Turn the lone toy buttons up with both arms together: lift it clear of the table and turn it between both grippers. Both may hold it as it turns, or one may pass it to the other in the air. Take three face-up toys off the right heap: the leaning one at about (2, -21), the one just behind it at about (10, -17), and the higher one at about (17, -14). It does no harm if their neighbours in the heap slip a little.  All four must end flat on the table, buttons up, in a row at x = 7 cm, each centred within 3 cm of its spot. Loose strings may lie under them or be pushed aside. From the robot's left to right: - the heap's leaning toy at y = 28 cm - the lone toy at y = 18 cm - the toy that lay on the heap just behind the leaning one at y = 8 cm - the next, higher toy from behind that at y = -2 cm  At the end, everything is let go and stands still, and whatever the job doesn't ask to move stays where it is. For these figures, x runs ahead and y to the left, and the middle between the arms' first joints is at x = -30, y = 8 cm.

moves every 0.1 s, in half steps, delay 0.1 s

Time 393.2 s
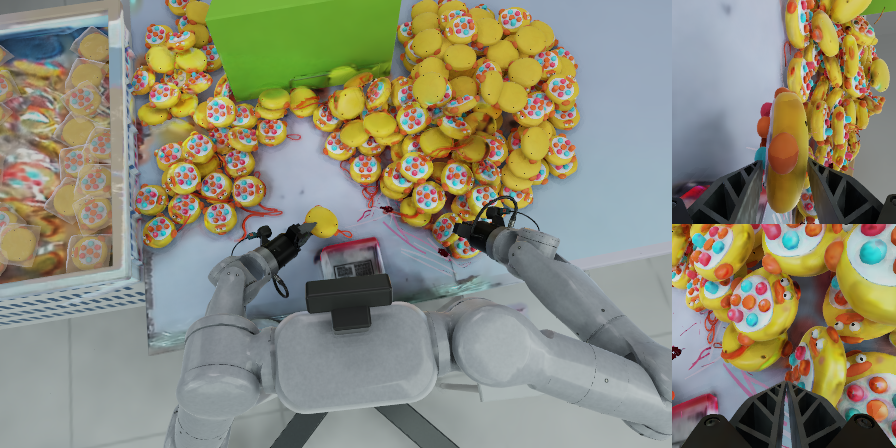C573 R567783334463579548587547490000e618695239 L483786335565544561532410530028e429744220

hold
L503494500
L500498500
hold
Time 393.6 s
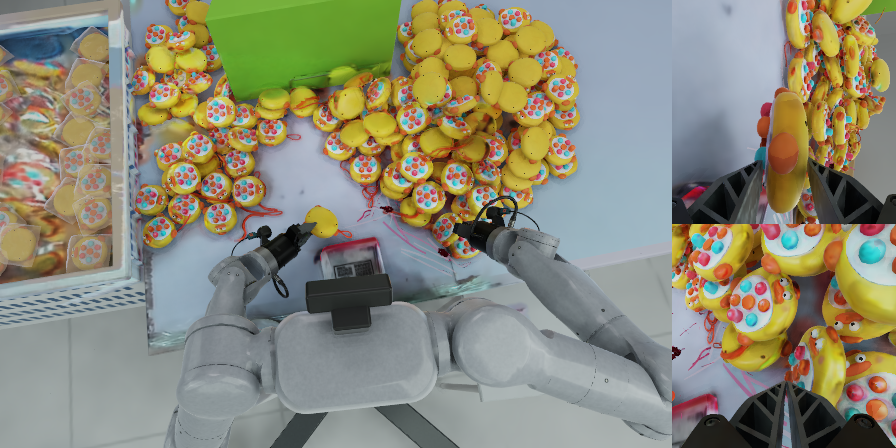C573 R567783334463579548587547490000e618695239 L483786335565544561532410530028e429744220

hold
R506502499493500503500
R508502499485498504500
R524502505470500503516
R533502506460500504516
R533502512465500497527
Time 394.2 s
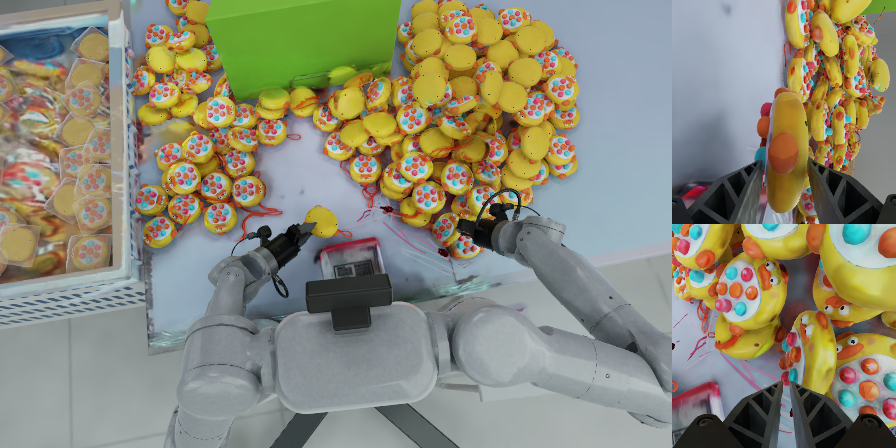C573 R570784333459586530585548479014e619693246 L483786335566544561532410530028e429744220

R529504511470500493518
R513512509484498496525
R502520511495498496518
R488534506497500498515
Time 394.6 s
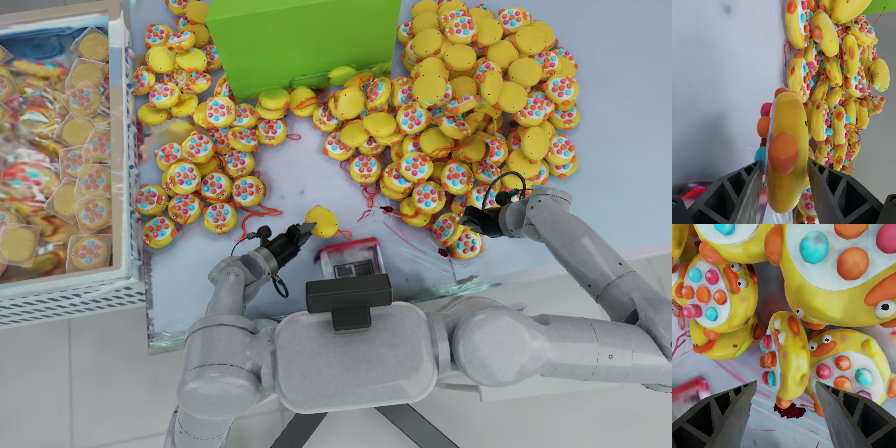C573 R573786335461590519586543473046e621690258 L483786335566544561532410530028e429744220

R484542508498500499507
R483544503
R486542502
R490530500
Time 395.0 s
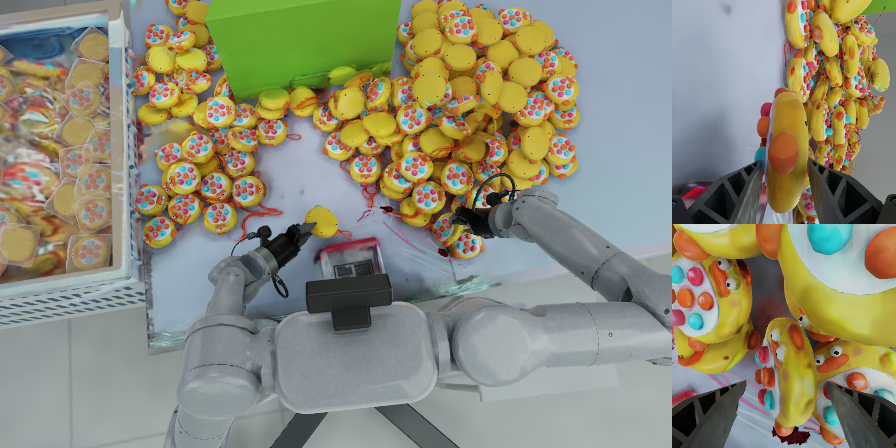C573 R570793337461590519586543473053e621687267 L483786335566544561532410530028e429744220

R494518498
R496506499498500499486
R498498499500500500486
R500494500500500500479
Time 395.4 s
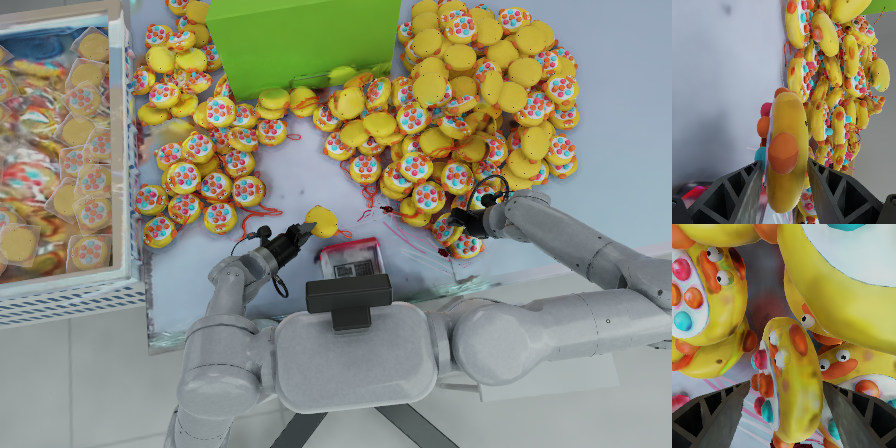C573 R569795337462591518587542473040e620686271 L483786335566544561532410530028e429744220

R500494500500500500486
R499494502500500500462
R498494499500500500462
R496486499502500501462
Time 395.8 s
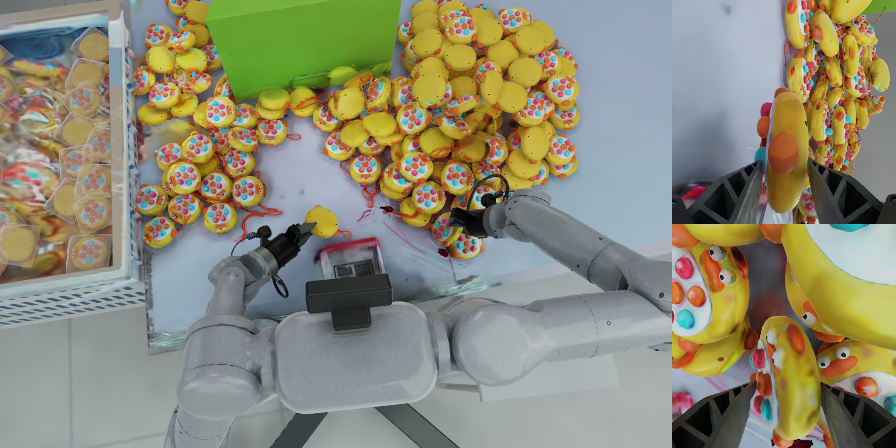C573 R569794337462591518587541473039e620687270 L483786335566544561532410530028e429744220

R493480500
R486464499
R480452498
R478450499
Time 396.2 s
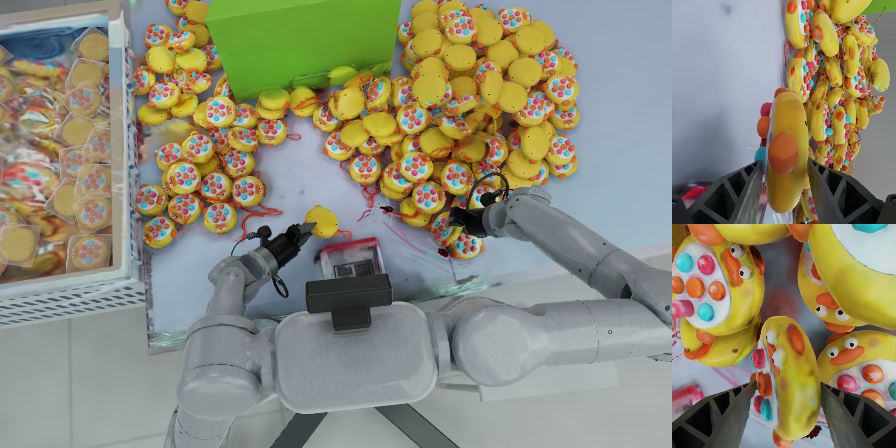C573 R566788336462591518587541473039e621688266 L483786335566544561532410530028e429744220

R481456499
R487472501
R492484501
R498494499
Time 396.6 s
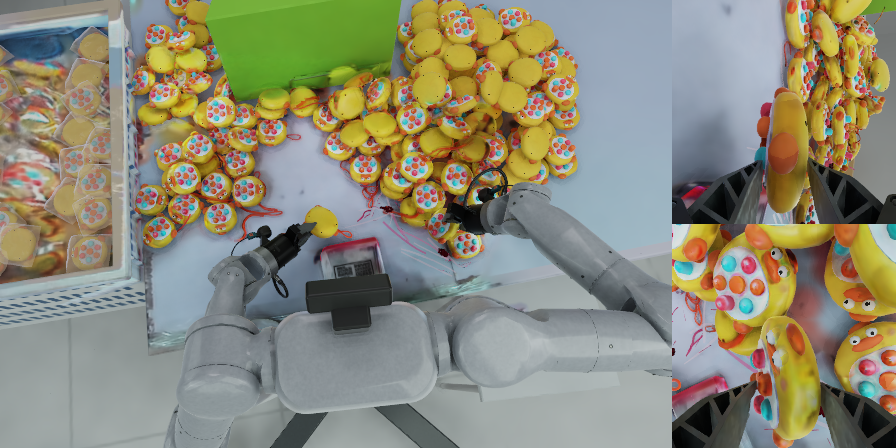C573 R564782335462591518587542473039e621689261 L483786335566544561532410530028e429744220

hold
hold
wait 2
R486498499 L496496502505504504490
R474498499500498503490 L493492507508508506490
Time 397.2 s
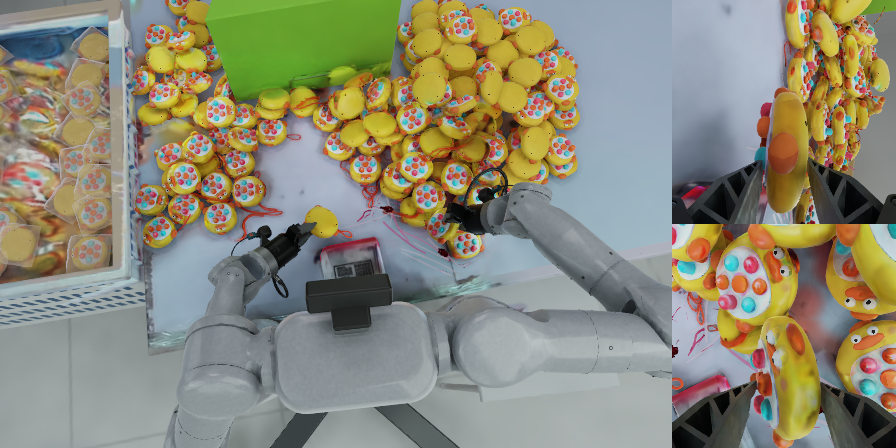C573 R563782336462590519586542473039e621689262 L483785335566544561533410529028e427744221

R441496492501496508490 L480486518519520514490
R415496491502494511490 L470480525529530521490
R391500488502490511490 L459476532536536526490e407474564
R379504487502490511490 L457472536542540528490e400462574
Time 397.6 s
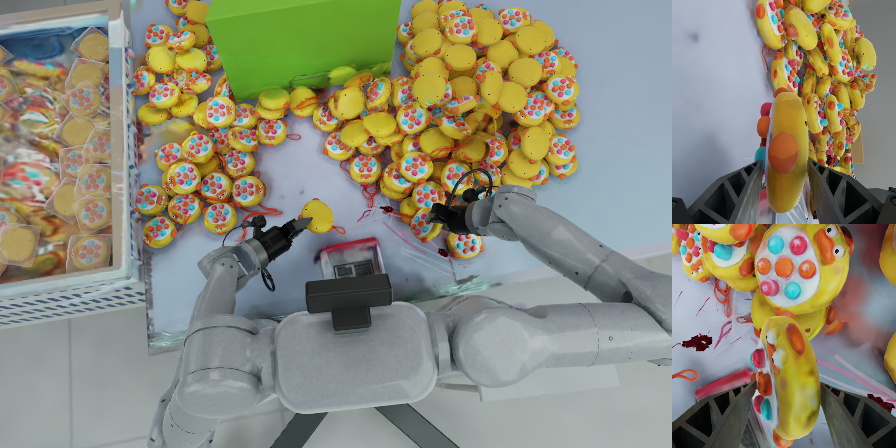C573 R548781336455587521584549476039e620686271 L478780339573540556547412503028e417741228

R372508487501488513490 L453474535543542529490
R372514487501488513490 L453472535545542527490
R374520491501488513490 L453472538547540524490
R371522491499486514490 L453472538548538522490
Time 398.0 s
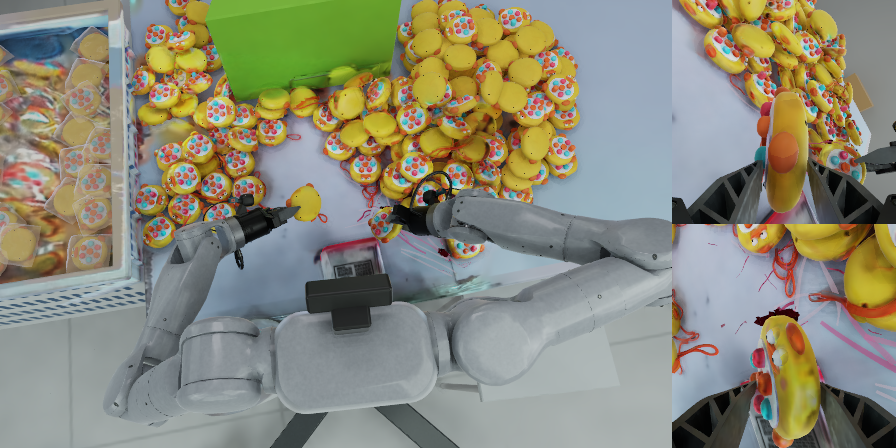C573 R522782335445581520579558481039e612683292 L470773346581537545555428458028e402733243

R375526496501488513490 L453472538546538521490
R374528498501488513490 L453470538548538519490
R374530498498488513490 L452470539550536516490
R374530501498490513490 L454470541551536515490
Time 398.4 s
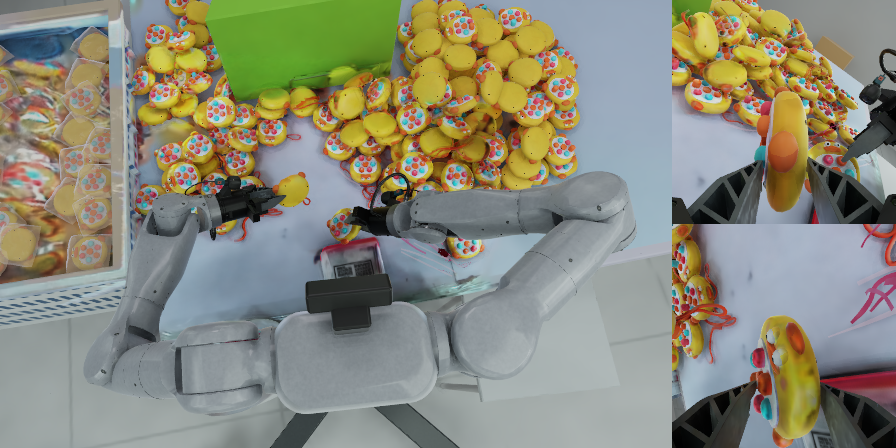C573 R497786337436575517574566486039e597688311 L461767352588533533545457422027e397728257

R373530502499490514490 L456472540548534512490
R371530501499490514490 L462470539545530510490
R373530502499490514490 L472478529533520506490
R371526501498490516490e413572521 L482486522522514504490
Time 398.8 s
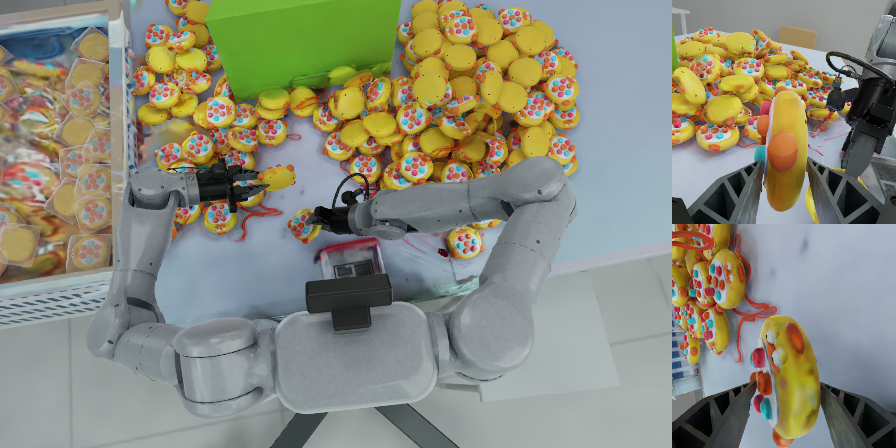C573 R472791339428568513567573491039e580699321 L453761359592531524528488405027e397726267

R374526501498492516490e414574510 L493496510510508503490
R377526500497492515490 L498498506e493486510
R401530498497492510490 Le489484505
R420528499499496509490 L496504499
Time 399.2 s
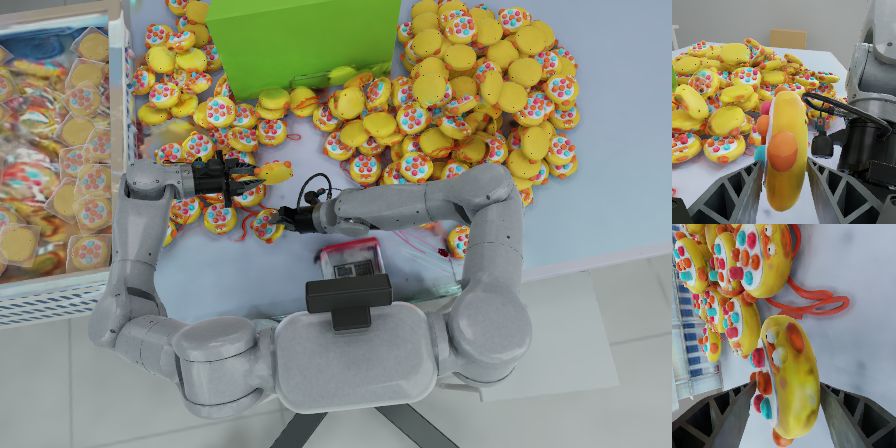C573 R449796340421560508560580493039e564711323 L453760360593531521525493403027e398725271

R452528495e461542486
R475526494e479534485
R492520497499500502514
R497512498500500500510
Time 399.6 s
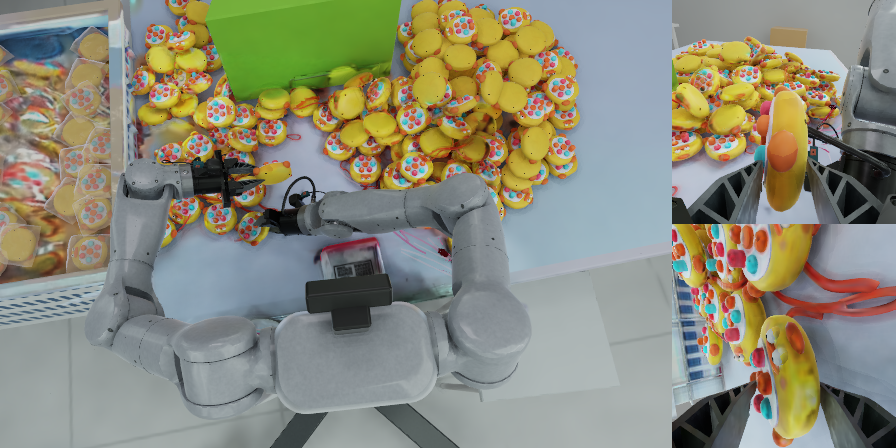C573 R443800340419558507558581494039e557717322 L452760360593531522525493403027e397724271

R498508499500500500518
R498504499500500500510 Le493490503
R501502498500500500505 Le493490503
hold
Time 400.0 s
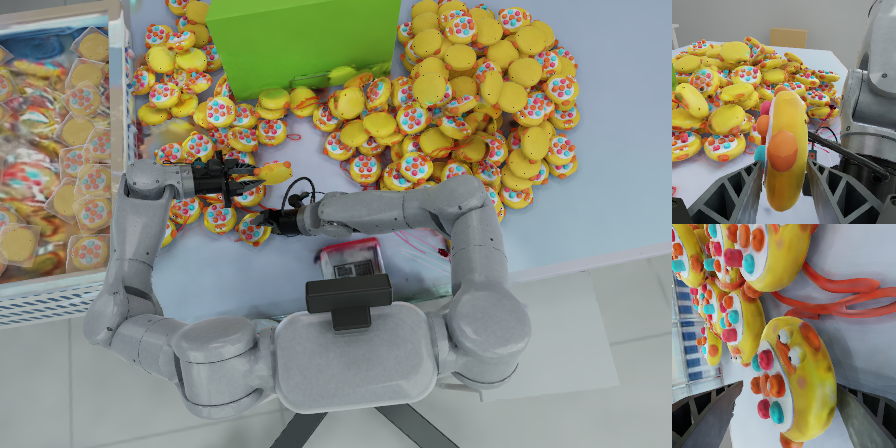C573 R442800340419558507558581494057e557718322 L452761360593531521525493403027e397723271

hold
hold
hold
hold
hold
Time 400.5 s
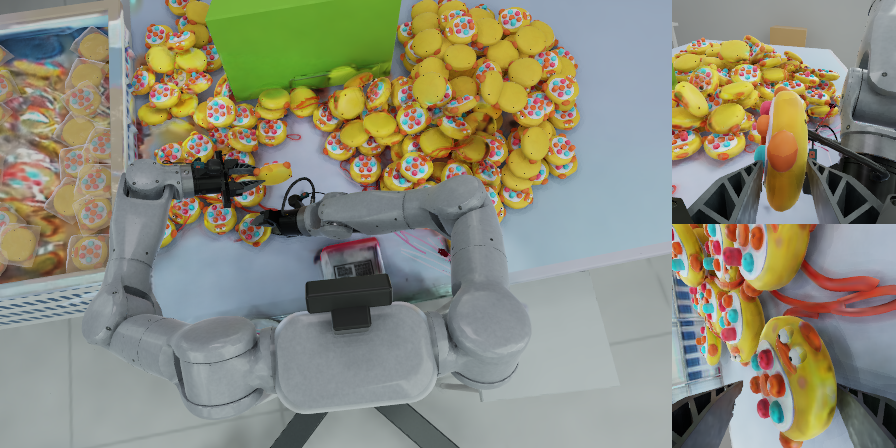C573 R443801340419558507558581494057e557718322 L452761360593531521525493403027e396723271

hold
R503500500
R508500499
R520498500
R532496501
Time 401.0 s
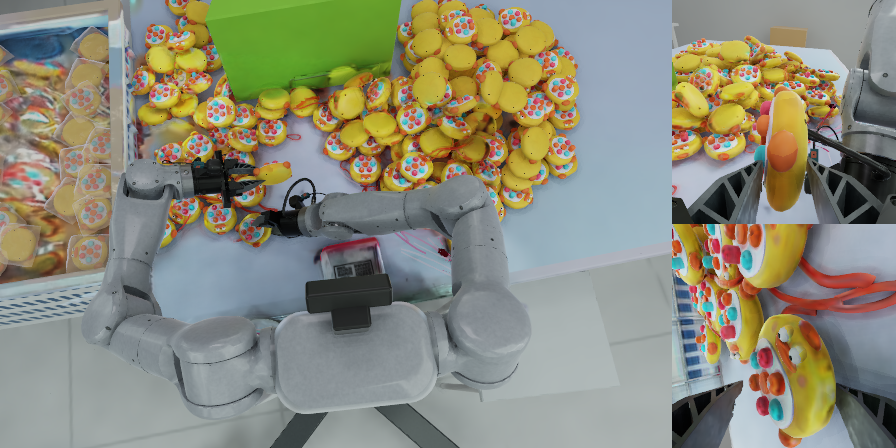C573 R444801339419558507558581494057e559717322 L452761360593531521525493403027e396723271

R543486509510490500500
R548478515519482501500
R552466530531474505500
R553456536541466508500
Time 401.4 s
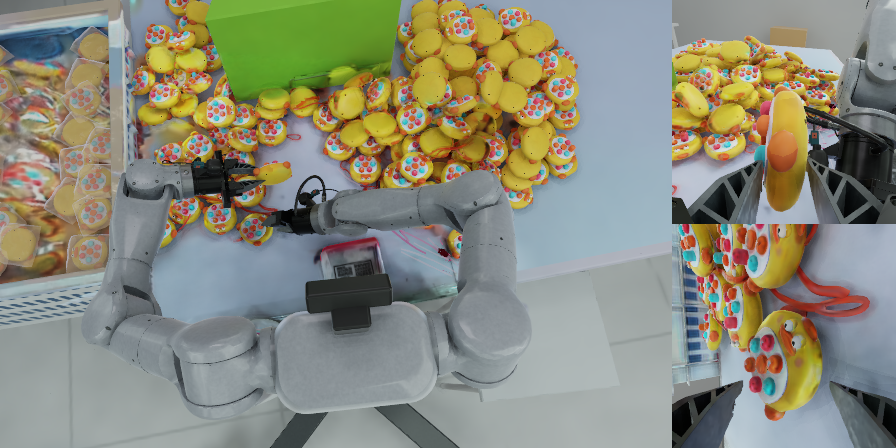C573 R452796340417556503556582512057e565712323 L452761360593531522525493403027e396723271

R553450543547462509500
R552446545549460511500
R551446549552462510500
R549442552552464510500
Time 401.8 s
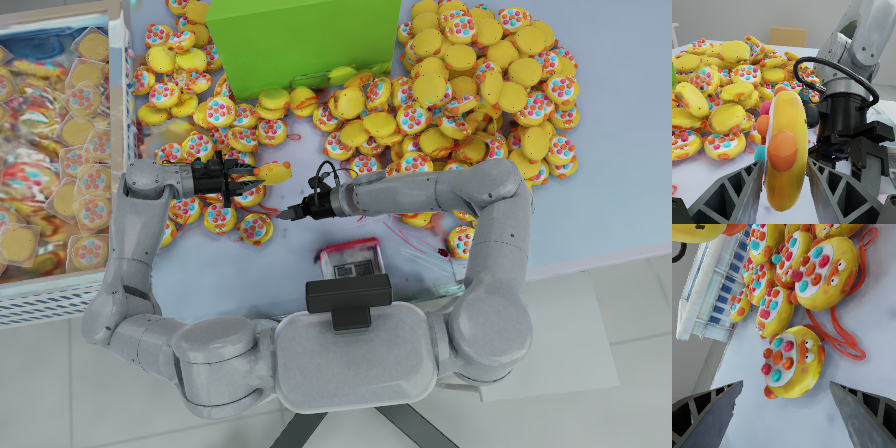C573 R462786347412548496538574556057e570703324 L452761360593531522525493403027e396723271

R543440550552466513500
R540438551553466516500e517474500
R537438548551466515500
R531434552552468517500
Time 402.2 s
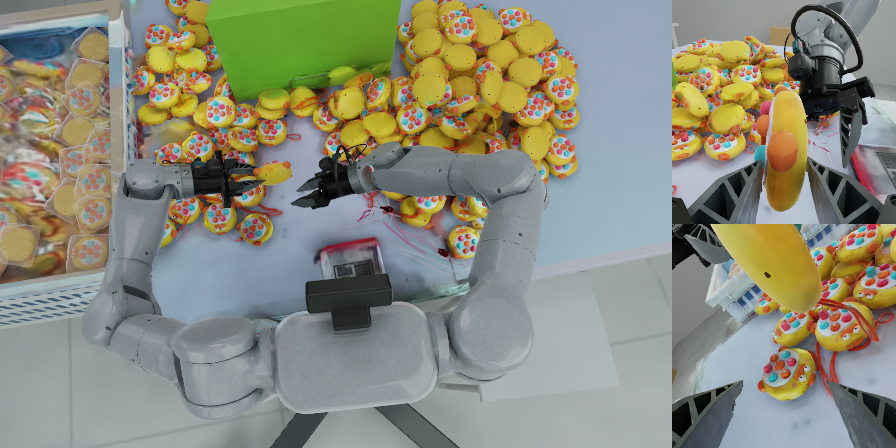C573 R470774354410541488511549586057e573697325 L452761360593531522525493403027e396723271

R525430550553470519500
R522432548552470520500
R517438542546474518500
R510448537538480515500
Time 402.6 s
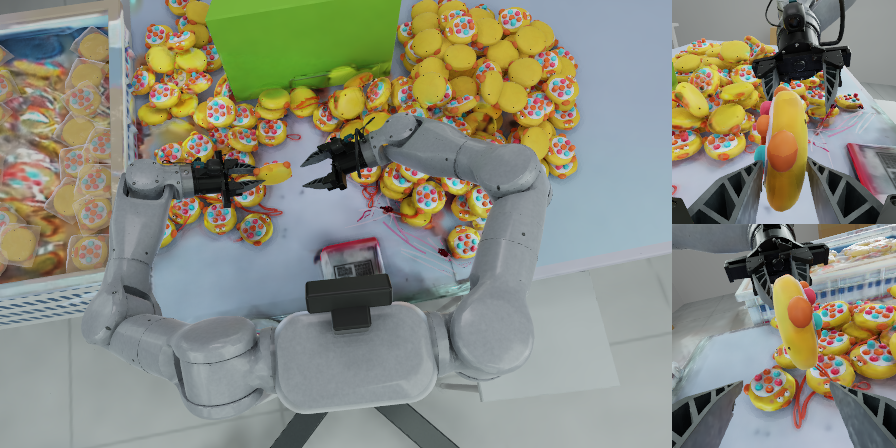C573 R475761362408534480485515598057e573694326 L452761360593531522525493403027e396723271

R505464523525488510500
R503478517515494506500
R500490507506496502500
R498494506
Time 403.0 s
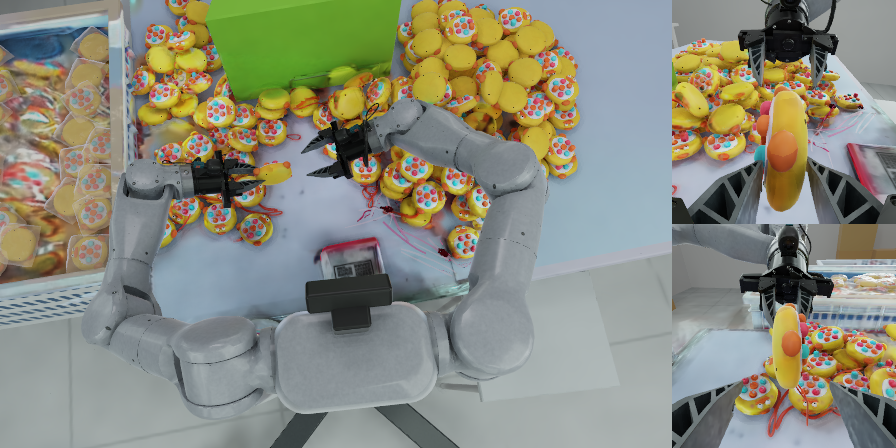C573 R476756365408531478477502597057e572693326 L452761360593531522525493403027e396723271

R498496503
R500496503
R500496503
hold
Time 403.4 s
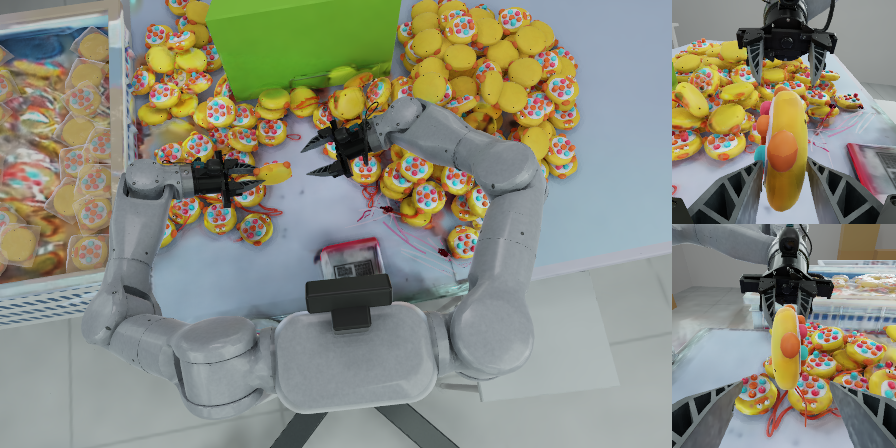C573 R476755365408531478477501597057e571693327 L452761360593531522525493403027e396723271

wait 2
R493502500
R486504499
R472510497500498500500
R462514495
R451518489499496502500
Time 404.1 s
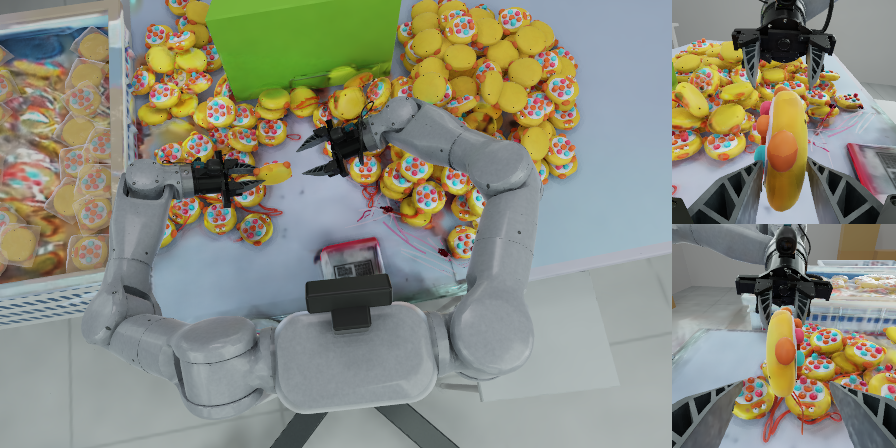C573 R471756365408532478477501597057e568694327 L452761360593531522525493403027e396723271

R448520487
R456518486
R465514487 Le492486504
R480508493500500500486 Le492486504
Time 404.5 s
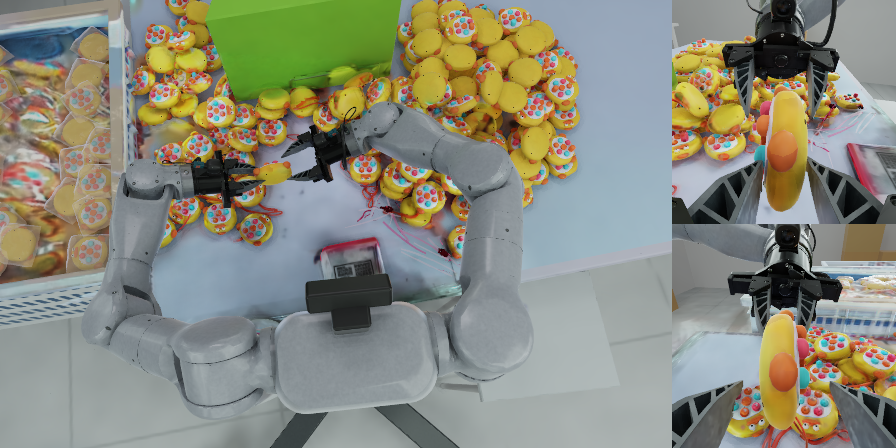C573 R463759363408531476475501597057e562697328 L453761360593531522525493403027e396722271

R489506495498500499485
R496504499498500499470
R497504498500500500477
R498502499500500500466
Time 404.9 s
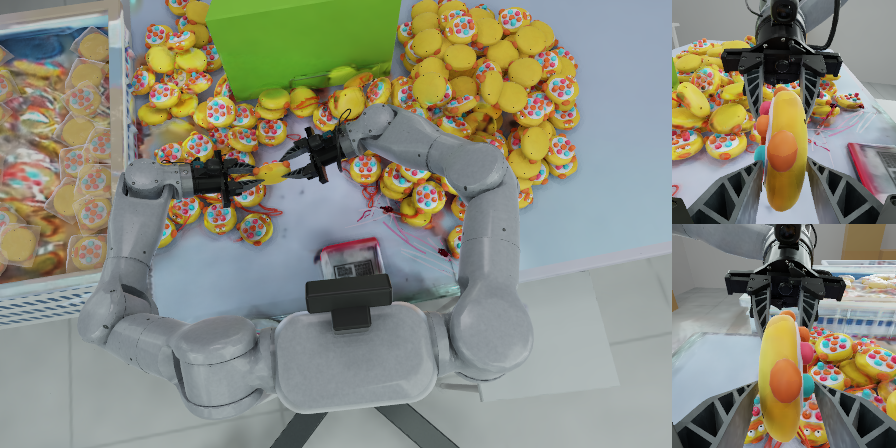C573 R461760363408531476475502597035e561698328 L452761360592531522525493403027e395721271

R498502499500500500466
R498502499500500500466 L500500500500500500514
L498498499500500500512
L485494497501496498531e486482492
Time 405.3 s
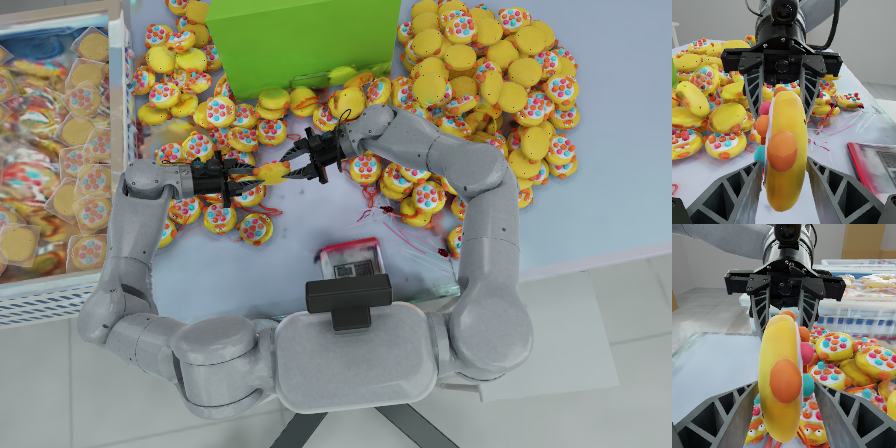C573 R461760363408531476476502597035e561698328 L452761360593531522525492404037e394720271

L474492496500492500523e479476485
L455492490499490502512
L449486488500488500500
L457490491499488502500
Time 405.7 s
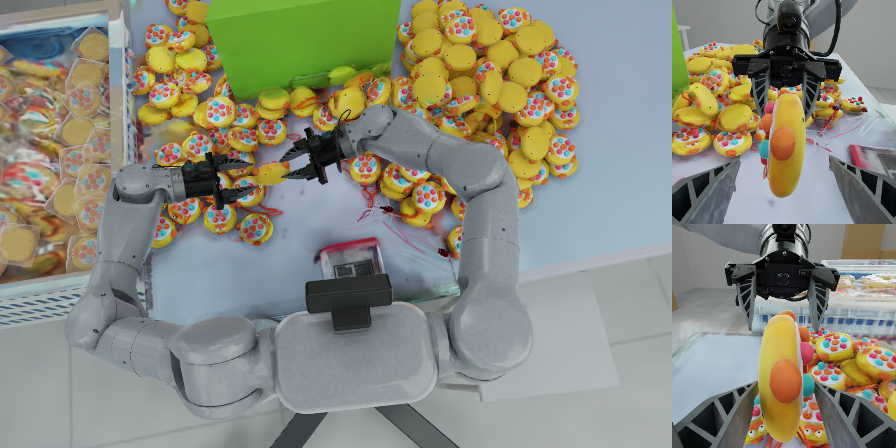C573 R461760363408531476476502597035e561698328 L445758358591530528532492405060e391717267

L469492492499492502500
L484496496
L491500499
hold
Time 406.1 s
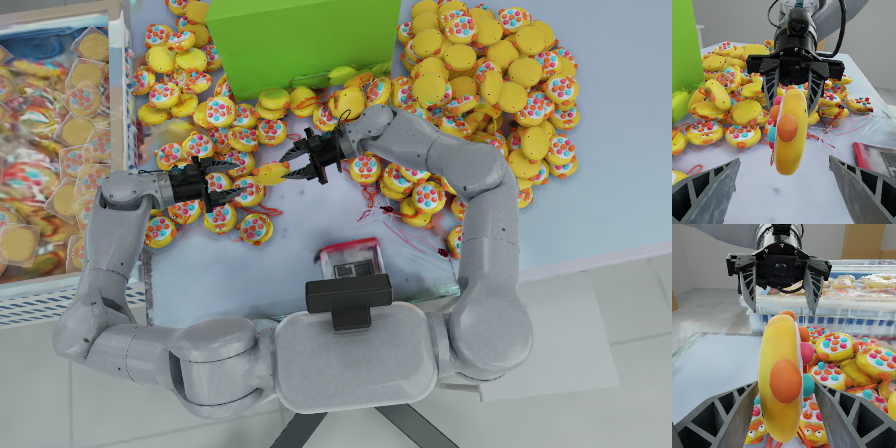C573 R461760363408531476476502597035e561698328 L441757357590531531535492407060e389714264

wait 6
R502506497507498500490 L494498498
R505510494515498503490 L485496497498498503500
R507524483529494504490 L467496491495494506500
R512534477543492506490 L455492487493492507500
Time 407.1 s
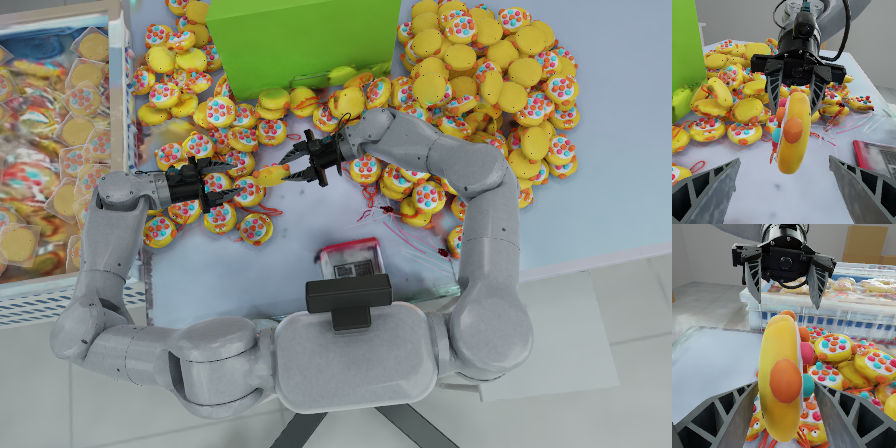C573 R461763361408532478474489596035e562697328 L438756357589533532537492407060e388712263

R515542466553490506490 L440492484491492509500
R515546462560490506490 L433488484490492510500
R516546460561488504490 L428488483487490511500
R516548460559486503490 L430488481489488509500
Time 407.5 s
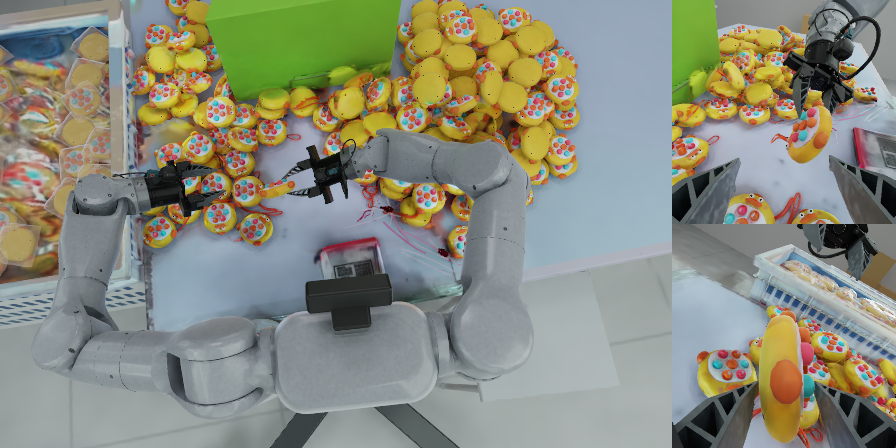C573 R463773355408536487468448579035e565696328 L425754353584541535543487411060e385706259

R515548462559486503490e529516491 L440492484491490509500
R515550462560486502490e531524488 L451496487493492507500
R516552464559486500490 L470496491495496504500
R516552464559486500490 L484498496
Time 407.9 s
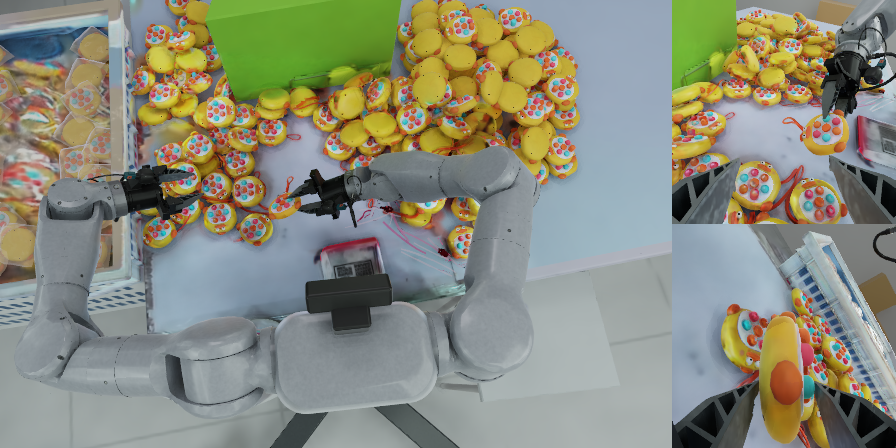C573 R466782349409540493462420547035e568698327 L416753351581546537548485414060e383701256

R512554467554486497490 L494500498
R511556468550488496490
R504550478536490498490
R500546480521492498490
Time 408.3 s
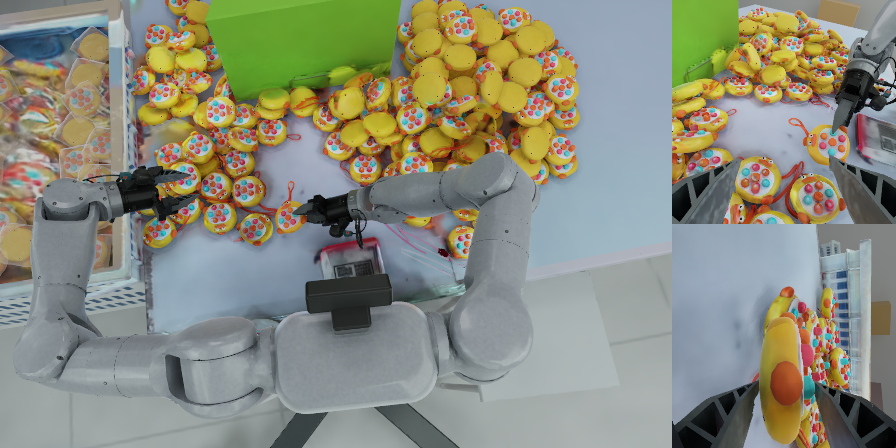C573 R468794343409542501458410507035e568702325 L414753351580546537549485414060e383701256

R496534492511496498490
R496524495
R498512499500500500520
R500506500500500500520
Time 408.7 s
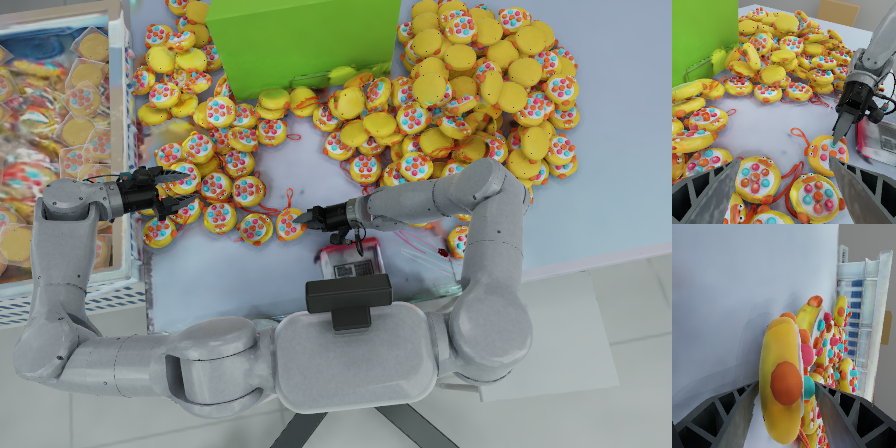C573 R468799342410543501457410501036e566706325 L414753351580546537549485414060e383701256

R500502500500500500516
hold
hold
hold
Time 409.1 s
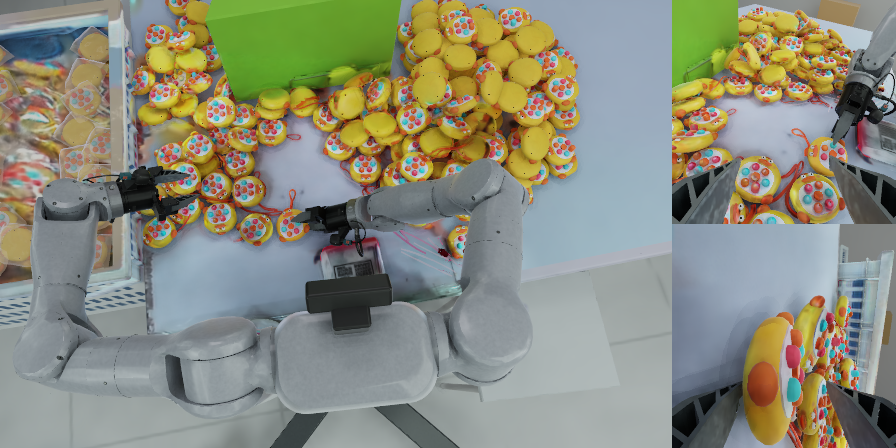C573 R468799342410543501457410501053e566706325 L414753351580546537549485414060e383701256

R504500501
R510500500
R522498501
R532496501
R546484504501508498500
R558474505501512498500
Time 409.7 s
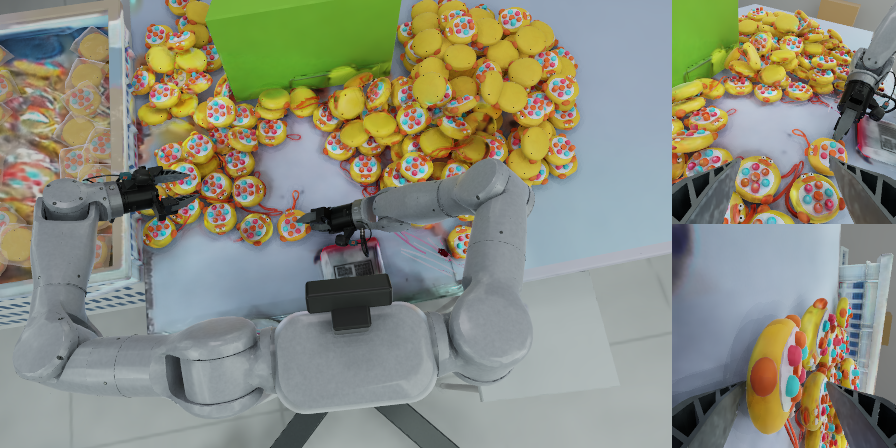C573 R473798341410543503457410502053e572703324 L414753351580546537549485414060e383701256

R579458507498522499500
R592446509500530497500
R605442509500536497500
R611442511498540499500
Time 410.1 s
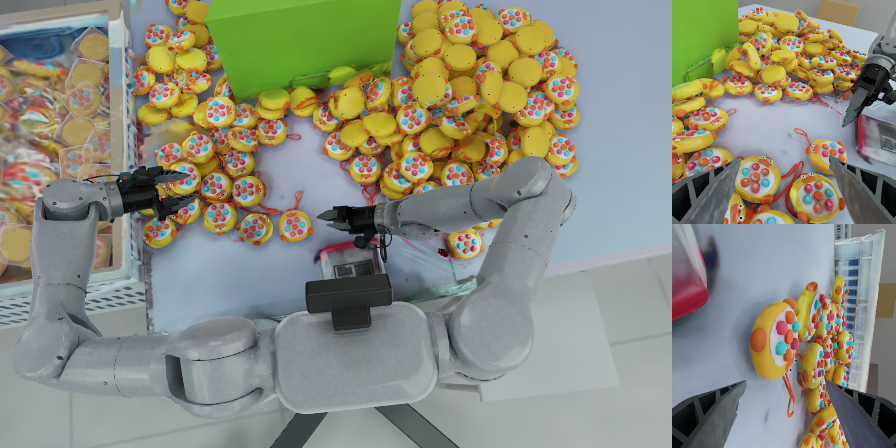C573 R490789342412545519457410510053e587695318 L414753351580546537549485414060e383701256

R621456510498542499500
R624468513500542500500
R626484509498542499506
R626492509498542499506
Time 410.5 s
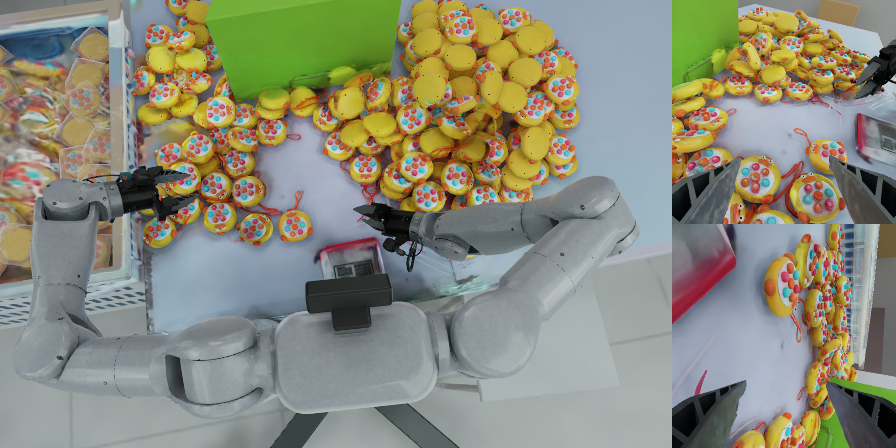C573 R514783343422546542460411523055e605688303 L414753351580546537549485414060e383701256

R627502508498542499500
R629508509498542499500
R627514508498542499500
R627516508501542498500
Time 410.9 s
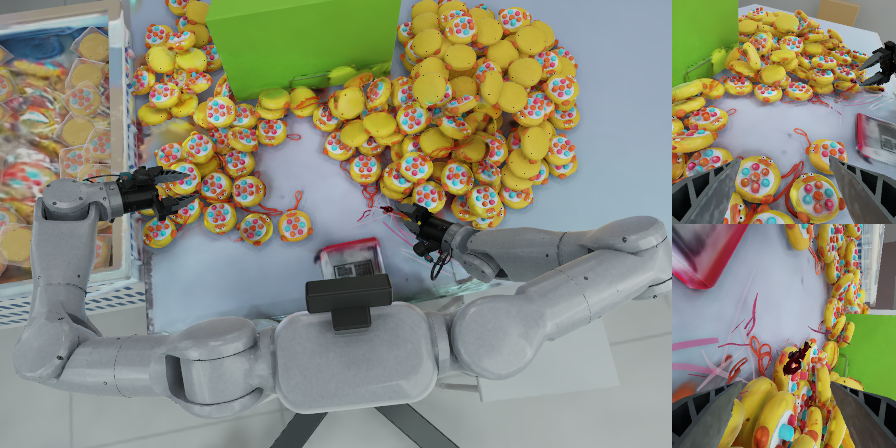C573 R539785345437547562468412534058e615687287 L414753351580546537549485414060e383701256

R620516505500540497500
R612516502497536498500
R581510504498526499500
R556506504500518500500
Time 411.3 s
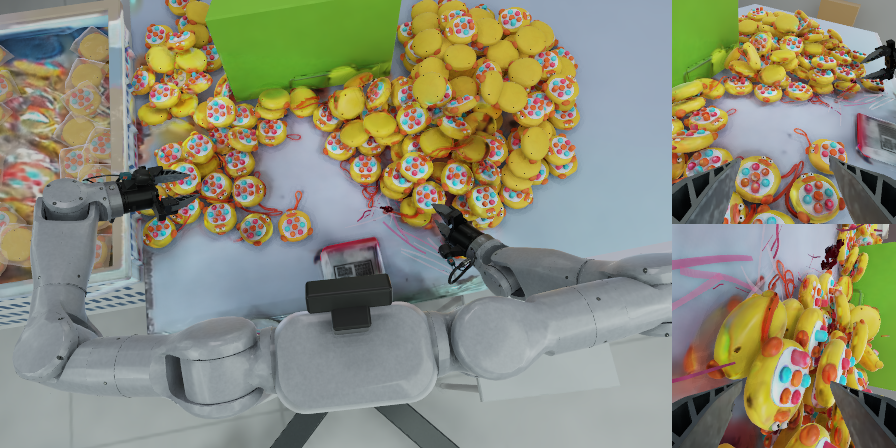C573 R560788345454549574475413542058e619688275 L414753351580546537549485414060e383701256

R526502501500508500500
R512502501
R503500500
hold
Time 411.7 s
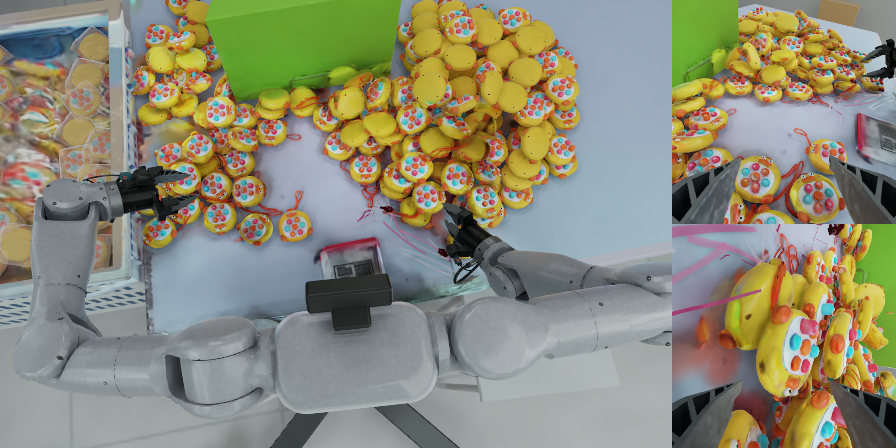C573 R563788345456549576477413543058e620688272 L414753351580546537549485414060e383701256

hold
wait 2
R496502505
R493506510
R484514518501500498500
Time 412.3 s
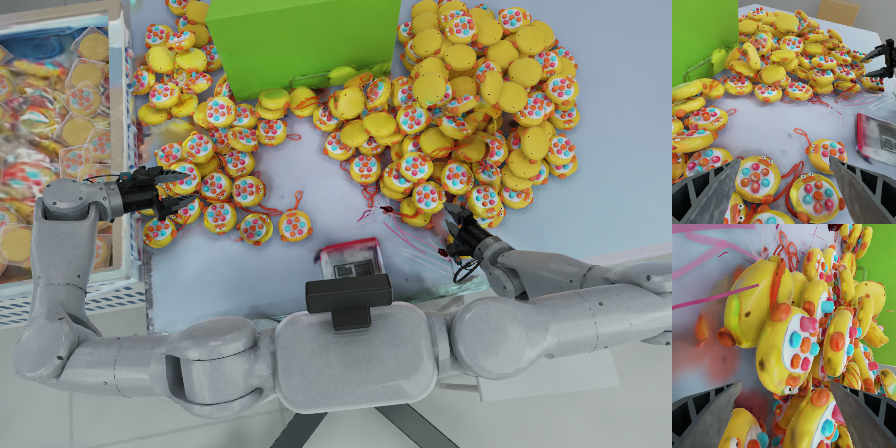C573 R563788346457548576477413543058e620688274 L414753351580546537549485414060e383701256

R479520526
R472526529501498498500
R472526532
R476524522
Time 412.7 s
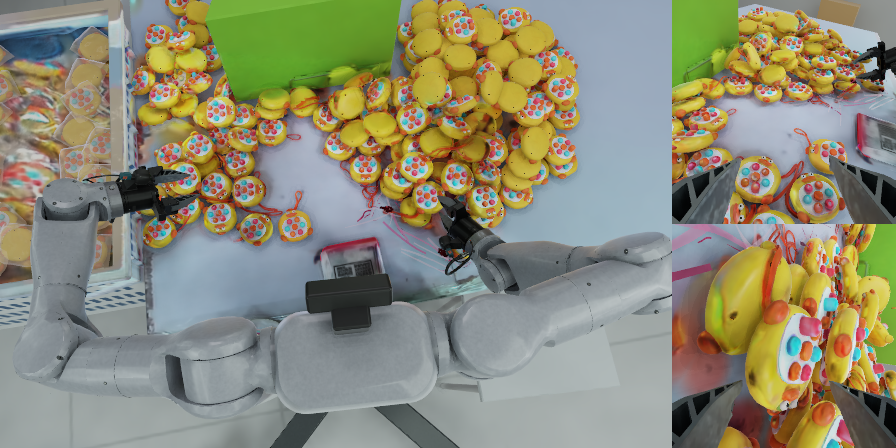C573 R559792353459548578477412542058e616690286 L414753351580546537549485414060e383701256

R481516516
R492506504501498498488
R498498499501498498488
R505494494500500500479
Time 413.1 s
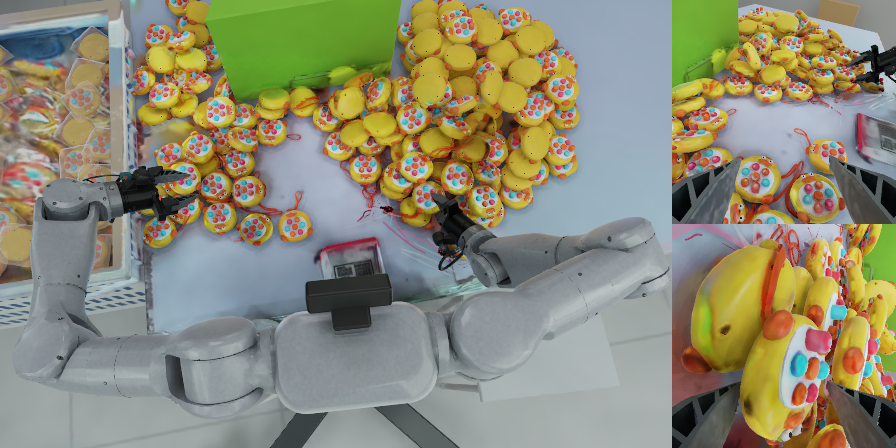C573 R557794355458548577476412541048e614691291 L414753351580546537549485414060e383701256

R504492491500500500484
R504494491500500500460
R505496494500500500464
R504496491498500499465
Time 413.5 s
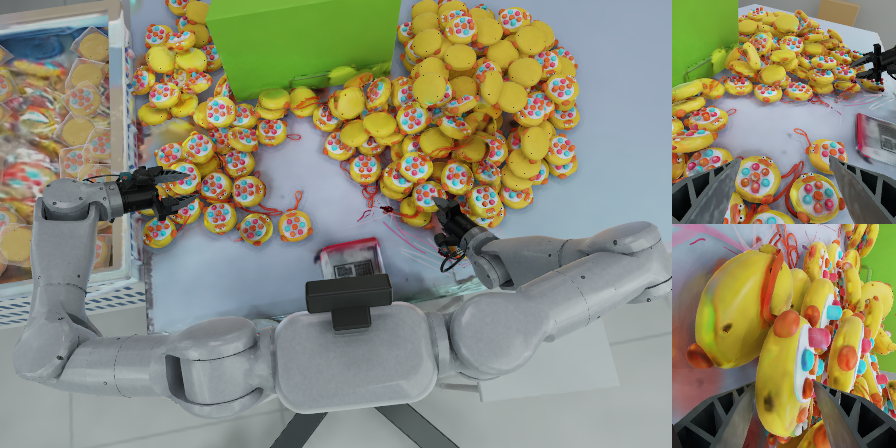C573 R558792354458547577476412541035e615690288 L414753351580546537549485414060e383701256

R504494488498500499466
R500482480499502502466
R498472472
R496464468
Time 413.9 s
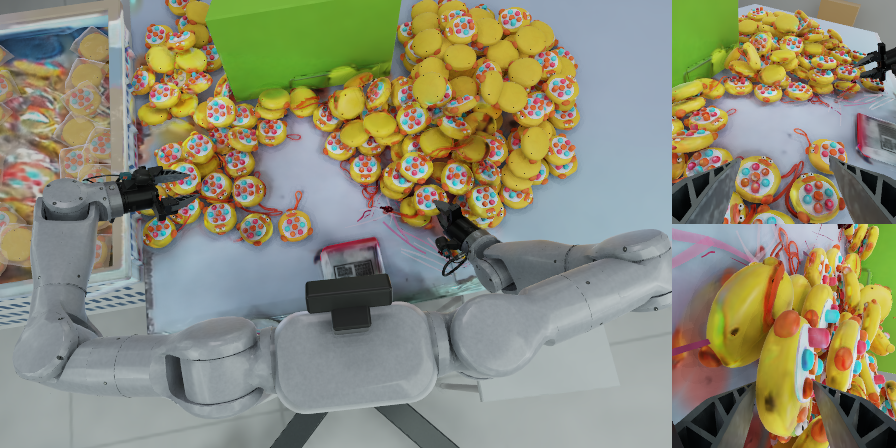C573 R557790349457549576475413542035e617689282 L414753351580546537549485414060e383701256

R497460470
R497466480
R500474490
R500486497
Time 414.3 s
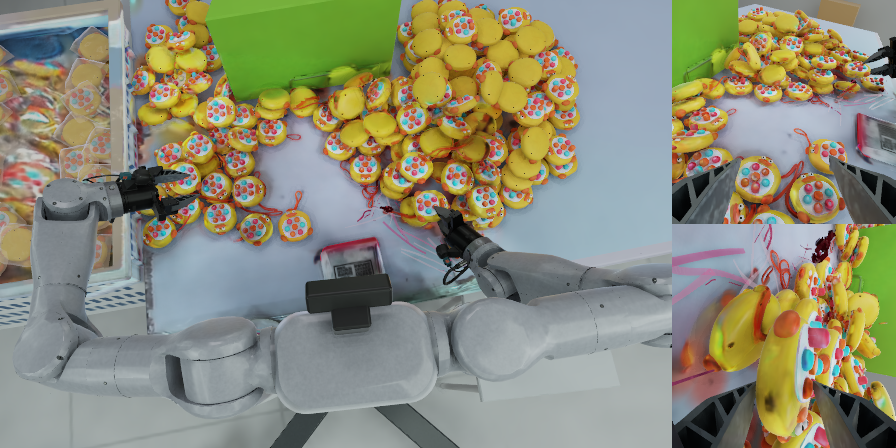C573 R556784344458549576475413542035e620688271 L414753351580546537549485414060e383701256

R500494500
hold
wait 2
R487500501500494500490
R473504503500490500490
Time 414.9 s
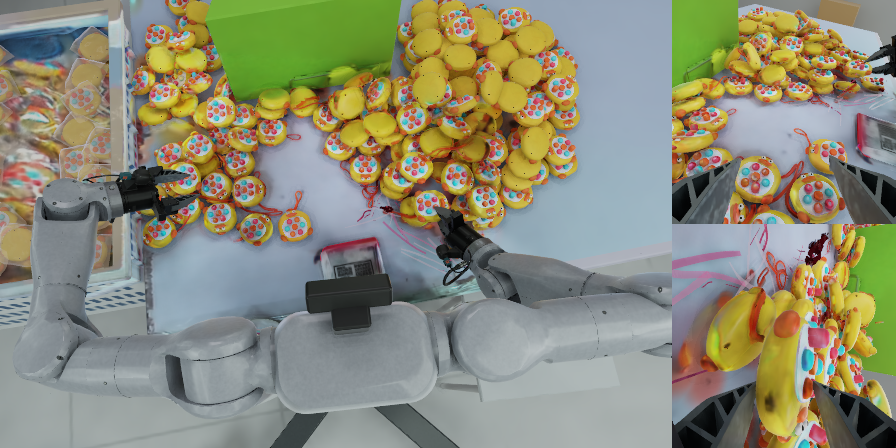C573 R556783344458548577476413542035e620688270 L414753351580546537549485414060e383701256

R442510505500478500490
R415516505498466499490
R389518507496456499490
R375520509496452499490
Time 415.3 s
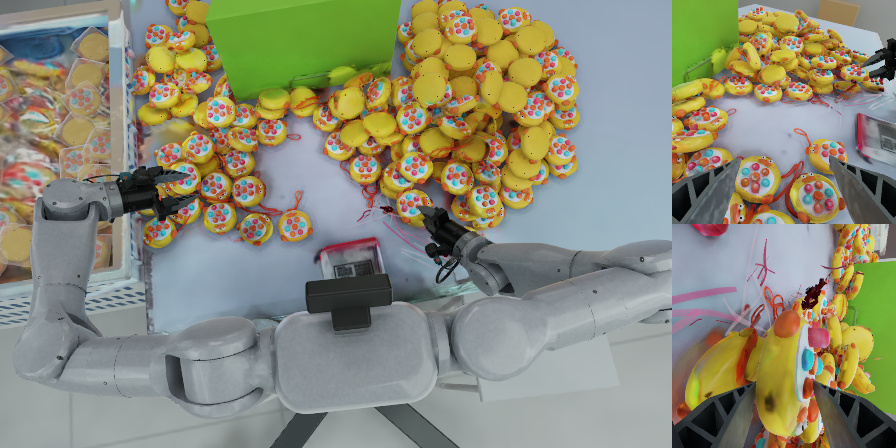C573 R544785345445549568470413538035e616687283 L414753351580546537549485414060e383701256

R371522508497450498490
R369524507497450498490
R374530508497450498490
R374534508497452498490
